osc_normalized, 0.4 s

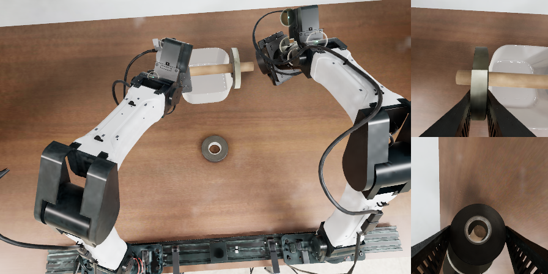R 502 -162 103, 49 27 -83, -75 -35 -56, 76. L 464 106 115, 62 6 -78, 8 -100 -1, 17. Camera 60 30 791, 31 -1 -95, -7 -100 -1

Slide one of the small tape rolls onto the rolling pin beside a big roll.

[0.000, 0.000, 0.000, 0.000, 0.000, 0.000, 0.24, 0.001, -0.040, 0.001, 0.000, 0.000, 0.000, 1.00]
